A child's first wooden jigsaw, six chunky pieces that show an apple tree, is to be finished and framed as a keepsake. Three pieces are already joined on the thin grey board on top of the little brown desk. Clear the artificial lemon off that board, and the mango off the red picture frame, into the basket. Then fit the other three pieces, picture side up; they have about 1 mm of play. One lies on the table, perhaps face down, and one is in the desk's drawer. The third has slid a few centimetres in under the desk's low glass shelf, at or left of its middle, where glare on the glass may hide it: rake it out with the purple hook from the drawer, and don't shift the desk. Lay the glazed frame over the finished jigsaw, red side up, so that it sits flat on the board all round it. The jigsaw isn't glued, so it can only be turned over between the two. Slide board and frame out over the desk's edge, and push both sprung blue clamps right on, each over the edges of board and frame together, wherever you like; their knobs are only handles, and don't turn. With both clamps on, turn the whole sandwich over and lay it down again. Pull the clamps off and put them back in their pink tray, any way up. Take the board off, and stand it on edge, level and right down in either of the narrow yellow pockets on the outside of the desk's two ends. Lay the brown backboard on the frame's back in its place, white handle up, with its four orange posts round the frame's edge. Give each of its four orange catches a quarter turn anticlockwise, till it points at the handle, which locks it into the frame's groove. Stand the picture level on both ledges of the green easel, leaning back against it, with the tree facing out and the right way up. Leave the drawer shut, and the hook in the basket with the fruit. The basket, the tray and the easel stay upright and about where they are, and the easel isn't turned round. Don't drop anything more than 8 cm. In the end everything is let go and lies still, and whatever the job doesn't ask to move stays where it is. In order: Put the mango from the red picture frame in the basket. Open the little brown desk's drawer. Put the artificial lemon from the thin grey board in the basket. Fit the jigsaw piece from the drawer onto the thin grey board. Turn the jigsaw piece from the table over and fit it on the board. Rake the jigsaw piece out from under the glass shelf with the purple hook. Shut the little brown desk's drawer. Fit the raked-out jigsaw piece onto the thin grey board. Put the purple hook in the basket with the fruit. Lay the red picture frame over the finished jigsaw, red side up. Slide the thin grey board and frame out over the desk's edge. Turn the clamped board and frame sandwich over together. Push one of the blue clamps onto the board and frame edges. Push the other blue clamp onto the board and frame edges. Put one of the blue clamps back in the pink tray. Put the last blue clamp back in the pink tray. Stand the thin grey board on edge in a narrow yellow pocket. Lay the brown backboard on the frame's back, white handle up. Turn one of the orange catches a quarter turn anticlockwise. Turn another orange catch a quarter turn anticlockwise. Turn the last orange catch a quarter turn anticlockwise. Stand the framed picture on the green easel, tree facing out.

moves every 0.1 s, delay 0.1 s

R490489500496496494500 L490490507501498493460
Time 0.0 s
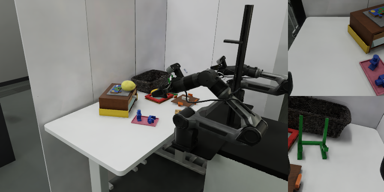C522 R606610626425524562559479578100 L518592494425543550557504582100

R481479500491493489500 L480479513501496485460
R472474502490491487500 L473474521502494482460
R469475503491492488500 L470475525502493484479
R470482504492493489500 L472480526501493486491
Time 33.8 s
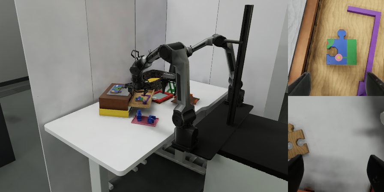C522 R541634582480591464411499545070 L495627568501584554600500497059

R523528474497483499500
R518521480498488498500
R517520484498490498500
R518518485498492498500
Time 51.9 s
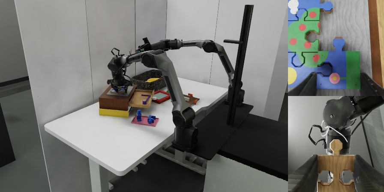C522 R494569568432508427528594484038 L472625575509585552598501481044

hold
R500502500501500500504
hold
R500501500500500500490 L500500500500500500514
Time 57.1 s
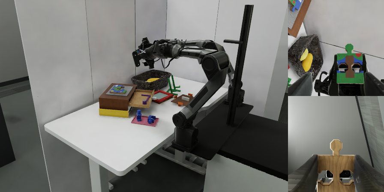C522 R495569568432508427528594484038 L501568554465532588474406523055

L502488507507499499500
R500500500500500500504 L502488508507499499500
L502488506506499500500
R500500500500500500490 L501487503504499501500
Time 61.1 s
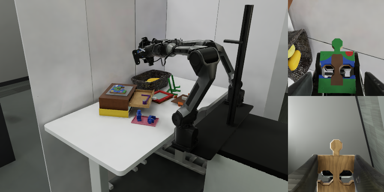C522 R495569568432508427528594484038 L500566567465526590472405517050

L500500500500500500487
R500501500500500500504 L500500500501500500493
L500499500501500500493
R500501500500500500490 L500500500500500500493
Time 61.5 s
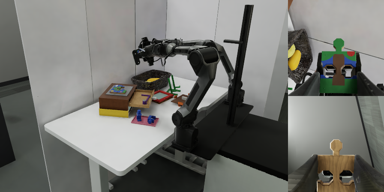C522 R494568568432508427528595484038 L500566567466526590473405517038

hold
R500502499500500499504 L500500499500500500504
L500500499500500500490
R500501499500500499490
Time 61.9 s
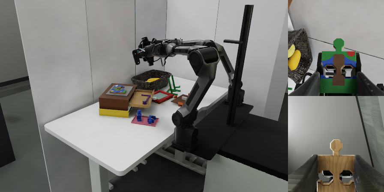C522 R494568568432508427528595484038 L500566567466526590473405517038

L500500499500500500504
R500501499500500499514
R500501500500500500514 L500500500500500500490
R500501500500500500509
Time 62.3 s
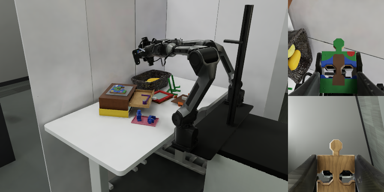C522 R495568568432508427529594484046 L500566567466526590473405517038

L501500500500500500504
hold
L500500500500500500490
R506500511 L502498487
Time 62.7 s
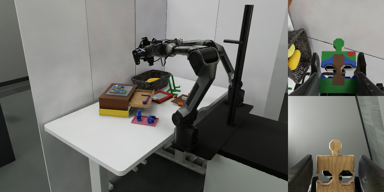C522 R495569568432508427529594483051 L500566567466526590472405517038

R513500523 L504497474500500500504
R522502530505501501500 L507504483494504501500
R528503534509503501500 L510514499487509502490
R522502524509502502500 L508516507487509502490
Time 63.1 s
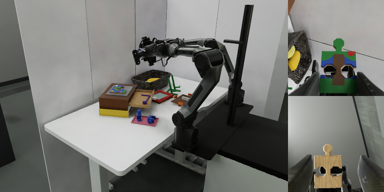C522 R499570574432511428529595486051 L501565562466527590473405518038

R521508520514503501500 L504522514484510502504
R520514519519504501500 L502527521482511502500
R523519521523505500500 L501533524479511503490
R524520524525506501500 L500537523477511504490
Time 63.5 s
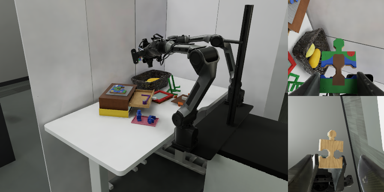C522 R507572580430521431529596500051 L501572566473541587479409536038

R525521527525506501500 L497538520477510505504
R526521527525505501500 L495538518477510506500
R528521528526504501500 L493539516477509506490
R529521528526504500500 L492539514476508506490
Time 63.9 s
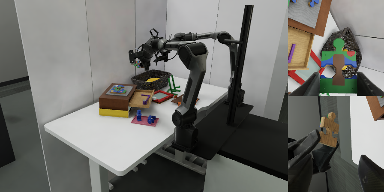C522 R517578587428538442528593525051 L500584572479560577490420559038

R530521528526503500500 L490539512476506507504
R531521528526503500500 L488538511476505508500
R532520529526502500500 L485537509477504509490
R533520529526502500500 L483536508477503510490
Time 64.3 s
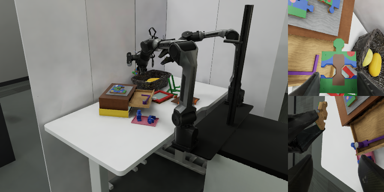C522 R528585594428552455529582549051 L496596577478576562501437578038

R521513522518502501500 L488525504484502507504
R522513521518501501500 L487523504484502508500
R525514523520501500500 L485523505483501509490
R520511519517501500500 L488519504486501507490
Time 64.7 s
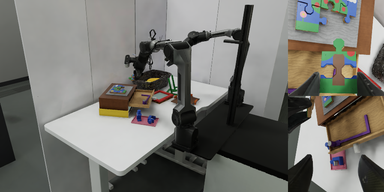C522 R538590600428561467529570565051 L491604579472583548509453588038

R522512521518500500500 L485520503485500509504
R526513523520500500500 L482521504484500511500
R520510519516500500500 L486516503487500509490
R522511520518500499500 L484516503487499511490
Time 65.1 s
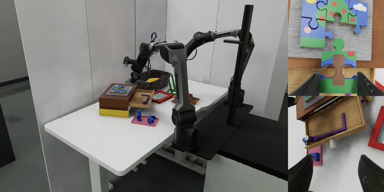C522 R546594605429567477528556578051 L486610581464586535515468594038

R526513522520499499500 L482516504486499513504
R521510518516500500500 L485512504488499510500
R523511519518499499500 L484512505487498512490
R526512520520498499500 L481512506487498514490
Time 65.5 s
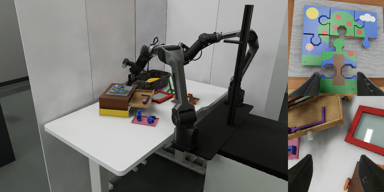C522 R555598609431572488527541587051 L481615583454585524518483597038

R520509518516499499500 L486508504490498512504
R520509517516498499500 L489511504491498510500
R519508516516498500500 L492512504493498509490
R520508516516498500500 L493513505493498509490
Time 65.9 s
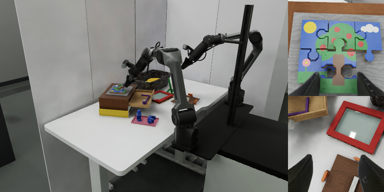C522 R563601613433574498525525594051 L476619586443581516520494598038

R513505513512499500500 L495510502495498507504
R510504512510500500500 L497505500497498504500
R508503511509500500500 L499501499498498502490
R509503510509500500500
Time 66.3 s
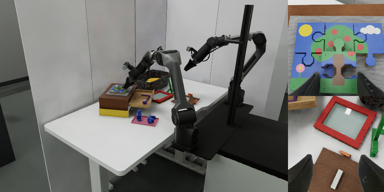C522 R568604615434575504522515596051 L475622587438578513520499598038

R508503510508499500500 L500500498498499501504
R506502509508499500500 L500500498
R506502509507500500500 L500500498499499501490
R505501508507500501500 L500500498
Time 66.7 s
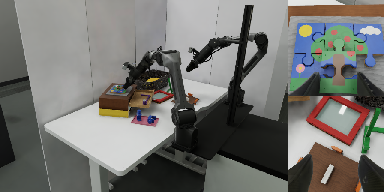C522 R571605617435576508521507598051 L475622587438578513519500598038

R505501508506500501500 L500500499499499501504
R502500507505500501500
R500499506503501501500 L500501499499499500490
R499498505502501502500
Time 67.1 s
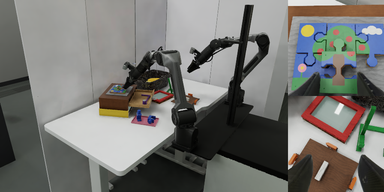C522 R573606618436576511519502598051 L475622587437577511518501598038

R498498505 L500499500501500500504
R498498505
R497498504 L500500500501500500490
R498498503
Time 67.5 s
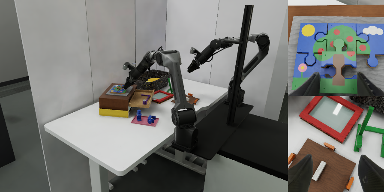C522 R573606619435575513519500598051 L475622586437577511518501598038

R499499501 L500500500500500500504
hold
L500500499500501500490
hold
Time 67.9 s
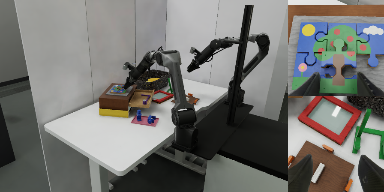C522 R573606619435575513520499598051 L475622586437577510518501598038

L500499500500501500504
L499498501
L499497502501500500490
L499498503
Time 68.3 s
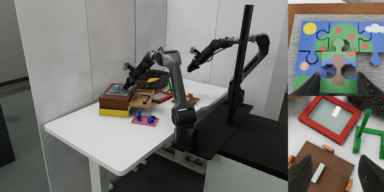C522 R573606619435575513520500598051 L475623586437577510518502598038

L498499504500500501504
L498500505
L499502505500500501490
L500504504
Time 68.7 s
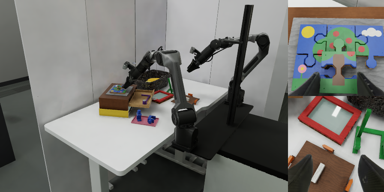C522 R573606619435575513520500598051 L475621587437577511518500598038

L500504503499500500504
L501504502
L501503502499500500490
L501504501
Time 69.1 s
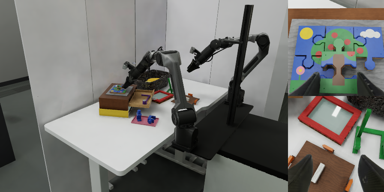C522 R573606619435575513520500598051 L474621587436576511518500598038

L501504501499500500504
L501503501
L501502500499500500490
hold
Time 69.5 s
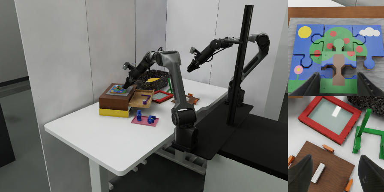C522 R573606619435575513520500598051 L475622588436576511518501598038

L500500500500500500504
hold
L500500500500500500490
L499501499
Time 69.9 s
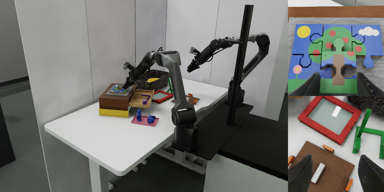C522 R573606619435575513520500598051 L475622588436576511518501598038

L498502498501500500504
L499502498
L499502497500499500490
L499501498
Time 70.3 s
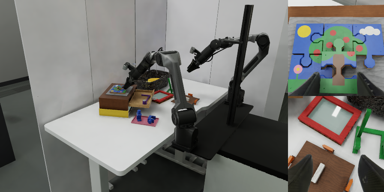C522 R573606619435575513520500598051 L475623588436576511518501598038

L498501498501499500504
L499501498
L499501498500500500490
hold
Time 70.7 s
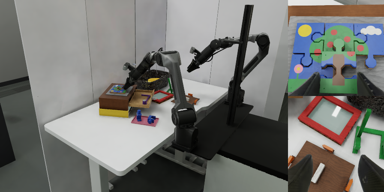C522 R573606619435575513520500598051 L475623587436576511518501598038

L499499499500500500504
L499498500
L500498500501500500490
hold
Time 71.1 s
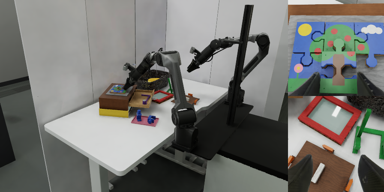C522 R573606619435575513520500598051 L475623587436576511518501598038

L500499500500500500504
hold
L500500500500500500490
hold
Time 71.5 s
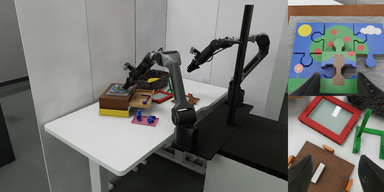C522 R573606619435575513520500598051 L475623587436576511518501598038

L500502500500500500504
L500503500
L500504500500500500490
L500504500
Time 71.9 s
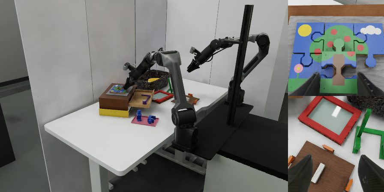C522 R573606619435575513520500598051 L475623587436576511518501598038

L500505500500500500504
L500507500
L500508500499500500490
L500509500
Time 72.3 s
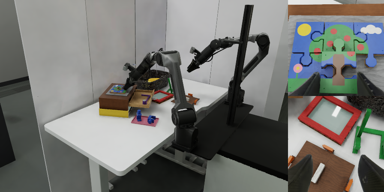C522 R573606619435575513520500598051 L475623587436576511518501598038

L500508500499500499504
L500508500
L500507500499500499490
L501507500
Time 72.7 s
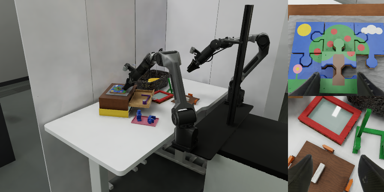C522 R573606619435575513520500598051 L475624587436576511518501598038

L501506500499500499504
L501505500
L501504500500500500490
L501503500
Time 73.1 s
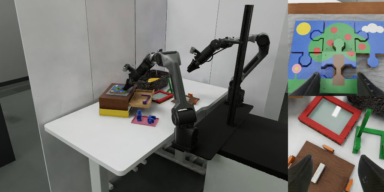C522 R573606619435575513520500598051 L475625587436576511518501598038

L501502500500500500504
L501502500
L501502500500500500490
L500502500
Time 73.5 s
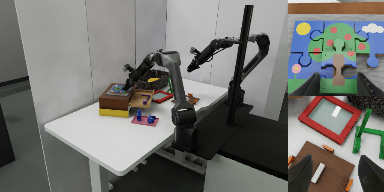C522 R573606619435575513520500598051 L474625587436576511518501598038

L500502499500500500504
hold
L501502499500500499490
L501502500
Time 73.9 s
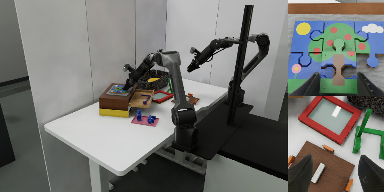C522 R573606619435574513520500598051 L474625587436576511518501598038

L501502500499500499504
hold
L501496499499500499514
L501490498499500499511
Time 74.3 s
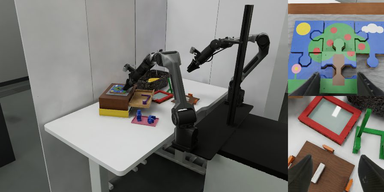C522 R573606619435574513520500598051 L474625587436576512518501598040

L504486494498506499507
L508482491498512499500
L511485487498518499500
L511486488499522500500
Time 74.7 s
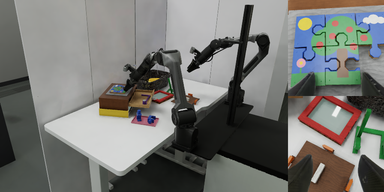C522 R573606619435574513520500598051 L477624585439578513526504597049

L511489488499524500500
L512491489499525500500
L512491489499525500500
L512491489499525500500
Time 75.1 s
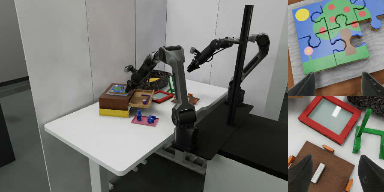C522 R573606619435574513520500598051 L481625579447581525550506587049

L512491489500525500500
L512491489500526500500
L513492489500526500500
L513492490499526501500
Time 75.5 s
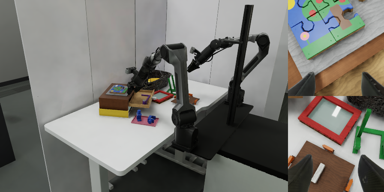C522 R573606619435574513520500598051 L486626574458584535571506570049

L513492490499525501500
L513492489500525501500
L513492488500526500500
L514493488499526500500
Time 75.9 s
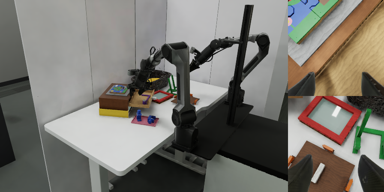C522 R573606619435574513520500598051 L491628569472586542588506548049

L514493489499526500500
L515494488499526500500
L516495485498526499500
L516495485498526499500
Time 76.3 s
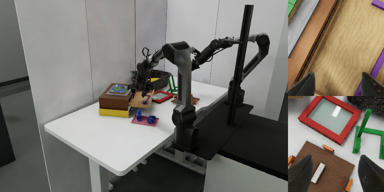C522 R573606619435574513520500598051 L495629564486588546598504522049

L516495486498525499500
L514495488499522499500
L512494490499519500500
L508493494500512500500
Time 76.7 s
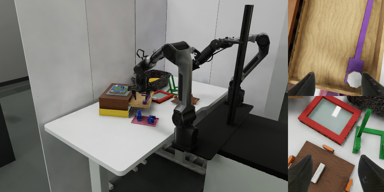C522 R573606619435574513520500598051 L499630559500589545600502497049

L508493496500510500500
L507493495500510500500
L508494494500511499500
L509494493500512499500
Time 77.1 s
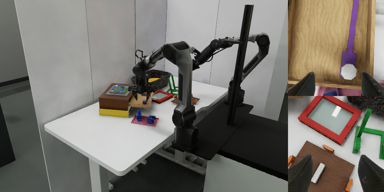C522 R573606619435574513520500598051 L501630558505590544599501486049

L509494494500511499500
L506494496500508499500
L504493499501505500500
L503493500
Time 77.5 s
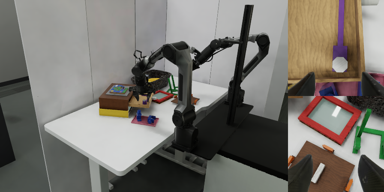C522 R573606619435574513520500598051 L503630556510590542597500477049

L502493501
L502493501
L501493501
L501493501
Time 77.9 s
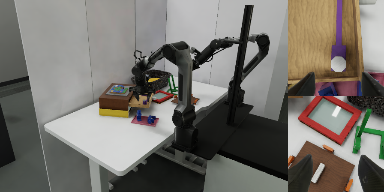C522 R573606619435574513520500598051 L503630555510590542597500476049

L501494501
L500496501
L499497502
L499498502
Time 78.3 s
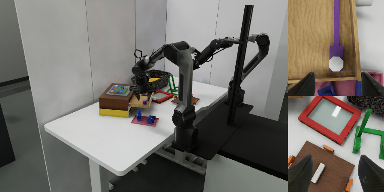C522 R573606619435574513520500598051 L503629555511590543597500475049

hold
hold
hold
hold
L501506506500500500481
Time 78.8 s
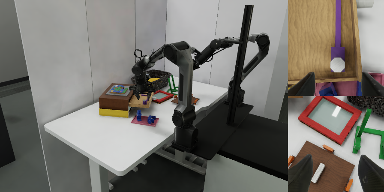C522 R573606619435574513520500598051 L503629556511590543597500475049

L501510511500499500481
L501513514500499500490
L500514514
L498510511
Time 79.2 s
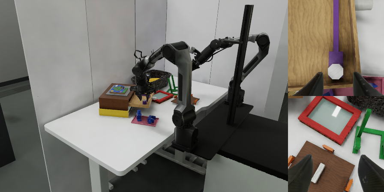C522 R573606619435574513520500598051 L504631558512590543597500474031

L498510507
L498510505
L499512504
L500514503
